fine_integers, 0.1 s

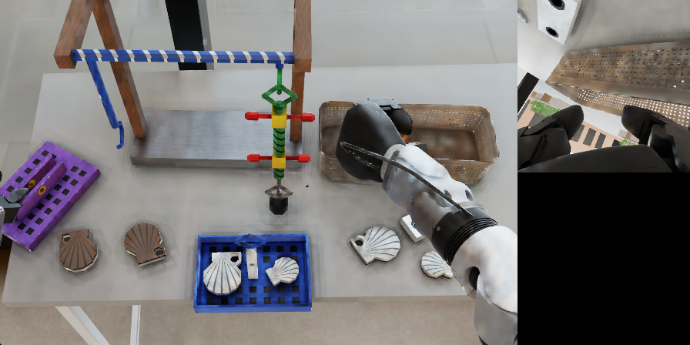R 457 -142 84, 49 -62 -61, 51 77 -38, 36, tips -21 76 125, -20 120 117, -53 60 56. L 377 368 69, 57 -32 -76, 48 88 -1, 38, tips 4 58 128, 3 105 132, 42 40 58. Camera -3 -1 702, 55 5 -83, 6 -100 -2
45682,-14200,8410,4652,22885,-7467,3592,-2137,7625,12474,-1973,11980,11658,-5332,5991,5647,37727,36843,6864,6046,23716,-2365,3850,355,5838,12845,340,10491,13228,4230,4041,5846

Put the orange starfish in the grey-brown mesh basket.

45720,-13216,10017,4626,22788,-6987,4287,-2119,7705,12460,-1958,11933,11648,-5330,5990,5639,37730,36841,6873,6043,23714,-2366,4487,343,5900,12838,328,10444,13218,4230,4041,5844
